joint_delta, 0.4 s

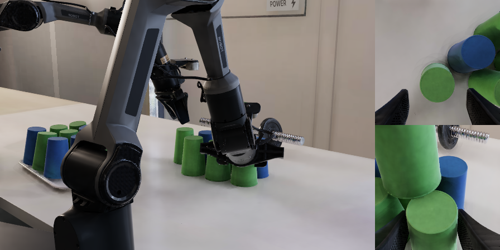R joints -2 116 -38 -40 -52 14, 429 -214 60, 78 45 -43, 50 -87 0, 49. L joints -37 126 -111 1 56 -9, 444 -6 119, 34 -17 -93, -46 -89 0, 58. Camera -298 -728 321, 71 67 -21, 68 -73 0

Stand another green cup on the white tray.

R500500500500500500496 L498541503503454494501
